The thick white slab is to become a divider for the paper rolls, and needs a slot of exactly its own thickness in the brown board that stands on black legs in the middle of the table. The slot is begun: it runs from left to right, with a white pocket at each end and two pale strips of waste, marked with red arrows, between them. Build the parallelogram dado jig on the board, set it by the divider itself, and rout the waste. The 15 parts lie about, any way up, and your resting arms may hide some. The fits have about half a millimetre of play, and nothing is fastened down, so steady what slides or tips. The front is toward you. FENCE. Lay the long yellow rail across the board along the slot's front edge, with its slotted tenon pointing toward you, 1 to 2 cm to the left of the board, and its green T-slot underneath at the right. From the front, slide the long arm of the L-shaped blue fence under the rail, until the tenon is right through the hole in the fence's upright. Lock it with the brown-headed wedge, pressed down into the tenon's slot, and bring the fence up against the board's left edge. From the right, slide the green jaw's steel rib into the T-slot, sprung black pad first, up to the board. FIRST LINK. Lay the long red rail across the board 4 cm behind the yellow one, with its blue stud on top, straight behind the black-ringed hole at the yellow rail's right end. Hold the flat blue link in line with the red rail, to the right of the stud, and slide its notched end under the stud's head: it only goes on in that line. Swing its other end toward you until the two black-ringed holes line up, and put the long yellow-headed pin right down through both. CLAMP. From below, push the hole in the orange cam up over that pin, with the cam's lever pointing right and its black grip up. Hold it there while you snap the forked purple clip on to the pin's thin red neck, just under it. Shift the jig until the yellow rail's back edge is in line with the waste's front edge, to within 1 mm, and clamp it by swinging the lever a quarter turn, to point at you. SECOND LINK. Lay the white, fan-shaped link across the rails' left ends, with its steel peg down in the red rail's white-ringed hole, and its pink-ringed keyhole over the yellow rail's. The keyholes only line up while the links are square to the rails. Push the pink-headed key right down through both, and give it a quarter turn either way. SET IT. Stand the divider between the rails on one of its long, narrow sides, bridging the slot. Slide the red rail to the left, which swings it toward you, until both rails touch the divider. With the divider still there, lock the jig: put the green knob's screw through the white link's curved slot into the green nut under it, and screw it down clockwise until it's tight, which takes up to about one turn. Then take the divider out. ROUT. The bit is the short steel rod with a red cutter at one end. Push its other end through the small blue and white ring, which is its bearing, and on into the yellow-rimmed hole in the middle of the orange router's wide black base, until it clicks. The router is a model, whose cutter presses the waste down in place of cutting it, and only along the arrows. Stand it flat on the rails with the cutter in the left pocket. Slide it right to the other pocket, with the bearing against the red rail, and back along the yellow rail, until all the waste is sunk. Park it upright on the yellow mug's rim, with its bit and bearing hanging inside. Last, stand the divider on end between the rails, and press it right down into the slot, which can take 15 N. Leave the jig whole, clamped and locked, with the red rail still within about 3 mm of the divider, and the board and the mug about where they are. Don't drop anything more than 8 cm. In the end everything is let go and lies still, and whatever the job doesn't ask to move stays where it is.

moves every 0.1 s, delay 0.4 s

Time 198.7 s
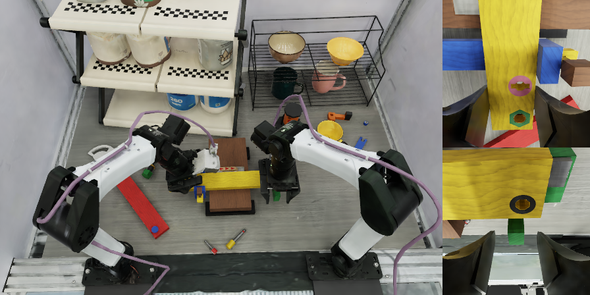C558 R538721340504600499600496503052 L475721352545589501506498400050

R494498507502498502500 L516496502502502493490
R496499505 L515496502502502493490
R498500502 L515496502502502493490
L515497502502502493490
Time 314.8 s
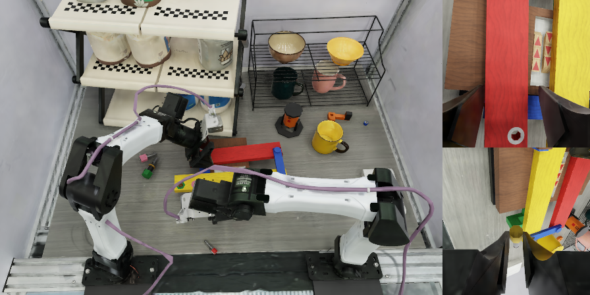C558 R508698329483588545487453587016 L493716373579561500514482403065

R499498501 L505489507505501496500
L504497504502501497500
L503499502
L503500501
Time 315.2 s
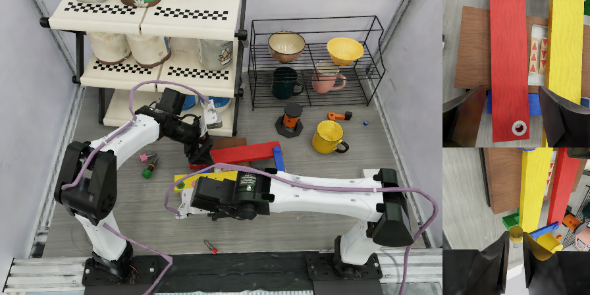C558 R507695331479585549493449586016 L493710374580559503514487402065

L502502501
L501503500
L500504499
L499504499
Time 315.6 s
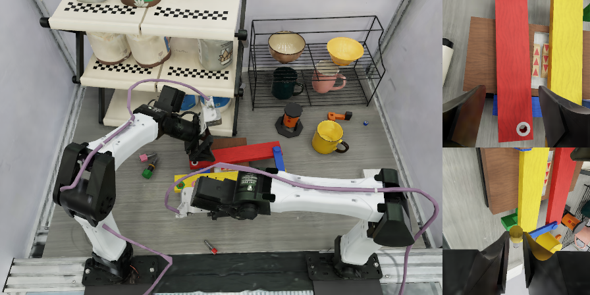C558 R507694331479584550493448585016 L494707375582557505513489401065

L499504499
L499504499
L499504499
L499504499
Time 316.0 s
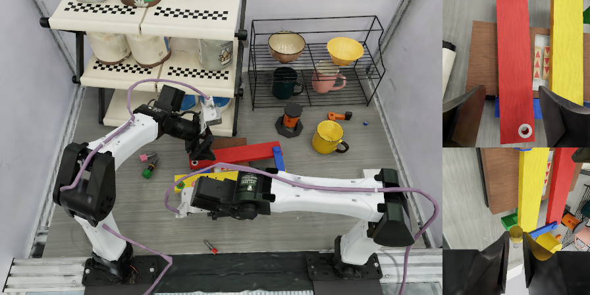C558 R507694331479584550493448585016 L494707376583556505513490401065

R513477511505512515490 L508499493488493510491
R526454522510523530490 L517494487478486519491
R536449531515534539490 L522489480471477528493
R541454536517540543490 L521489470468471534500
R537476536516541541490 L509500461468463539500
R533495534514541539490 L499509459470458543500
R531504533514540540490 L494518459477453545500
R531504532516540543490 L493522460484451546500
